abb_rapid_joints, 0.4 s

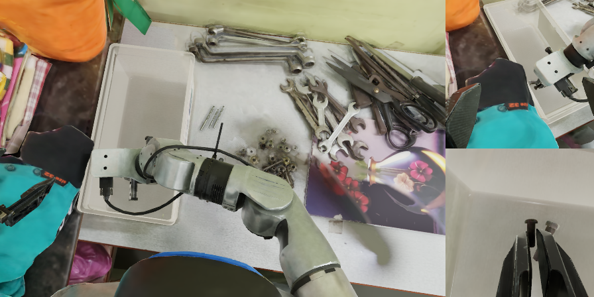R joints -78 14 68 35 32 46 31, 204 202 48, -7 55 -83, 98 18 3, 6. L joints 49 64 104 -34 -70 77 -55, 158 279 263, 74 -33 -59, -37 -93 5, 82. Camera 98 -2 722, 26 4 -96, 14 -99 0
T_ROB_R: MoveAbsJ [-77.6,14.0,68.2,35.1,32.0,46.3,31.1], vmax, fine, tool0;
T_ROB_R: g_MoveTo 5.7;
T_ROB_L: MoveAbsJ [49.0,63.8,104.3,-34.3,-70.5,77.3,-55.0], vmax, fine, tool0;
T_ROB_L: g_MoveTo 82.2;

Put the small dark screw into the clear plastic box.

T_ROB_R: MoveAbsJ [-78.0,14.9,70.0,36.3,32.8,46.1,33.4], vmax, fine, tool0;
T_ROB_R: g_MoveTo 0.0;
